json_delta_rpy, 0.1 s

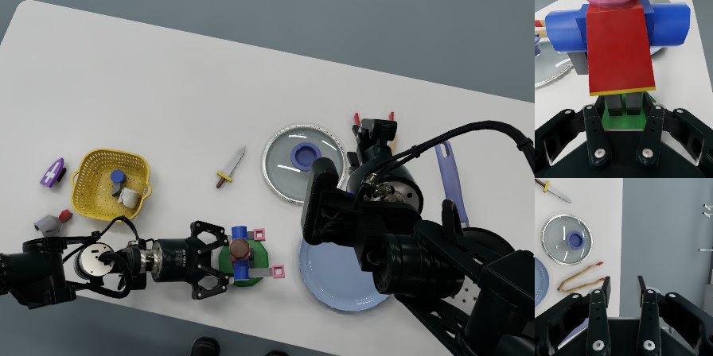R 458 -104 348, 68 18 -71, 72 1 69, 37. L 310 44 35, 23 -84 -49, -97 -24 -5, 53. Camera 205 -28 992, 27 5 -96, 19 -98 0

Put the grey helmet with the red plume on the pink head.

{"right": {"grip": 0.43}, "left": {"position": {"x": -5.7, "y": 13.9, "z": 7.4}, "rotation": {"roll": -0.2, "pitch": 0.0, "yaw": 0.1}, "grip": 0.61}}
